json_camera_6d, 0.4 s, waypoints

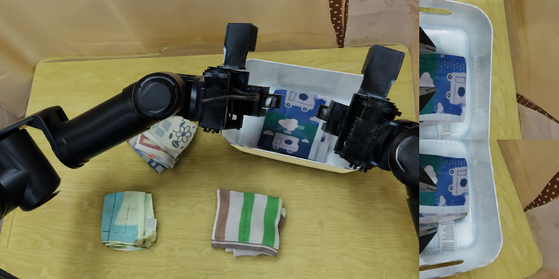R 250 -46 735, 11 -17 98, 95 31 -5, 43. L 114 -84 776, 50 -9 86, 86 19 -48, 43. Camera 860, -20 -27 -94
{"right": {"position": [0.250, -0.046, 0.735], "rotation": [0.295, -0.935, -0.198, 0.949, 0.311, -0.052], "gripper": 0.043}, "left": {"position": [0.114, -0.084, 0.776], "rotation": [0.117, -0.978, -0.174, 0.857, 0.188, -0.480], "gripper": 0.043}}

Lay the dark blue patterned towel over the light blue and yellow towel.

{"right": {"position": [0.263, -0.022, 0.817], "rotation": [0.306, -0.931, -0.198, 0.944, 0.324, -0.064], "gripper": 0.044}, "left": {"position": [0.136, -0.059, 0.855], "rotation": [0.118, -0.976, -0.181, 0.856, 0.193, -0.480], "gripper": 0.044}}
